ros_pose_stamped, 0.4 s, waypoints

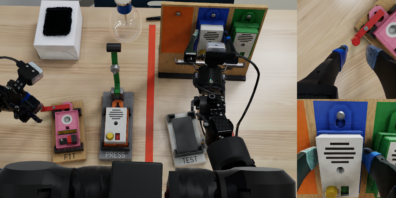R 467 -149 191, 100 -4 9, -4 -100 0, 60. L 314 291 85, 32 -27 -91, -62 -78 1, 27. Camera -99 -8 1012, 42 1 -91, 2 -100 0
right_pose: {position: {x: 0.4669, y: -0.1492, z: 0.1907}, orientation: {x: 0.676, y: -0.013, z: 0.737, w: 0.017}}
right_gripper: {position: 0.0601}
left_pose: {position: {x: 0.3141, y: 0.2915, z: 0.0845}, orientation: {x: 0.923, y: -0.320, z: 0.199, w: 0.075}}
left_gripper: {position: 0.0271}

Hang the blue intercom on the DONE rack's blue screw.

right_pose: {position: {x: 0.4662, y: -0.1481, z: 0.1852}, orientation: {x: 0.682, y: -0.014, z: 0.731, w: 0.016}}
right_gripper: {position: 0.0193}
left_pose: {position: {x: 0.3142, y: 0.2915, z: 0.0846}, orientation: {x: 0.923, y: -0.321, z: 0.199, w: 0.074}}
left_gripper: {position: 0.0282}
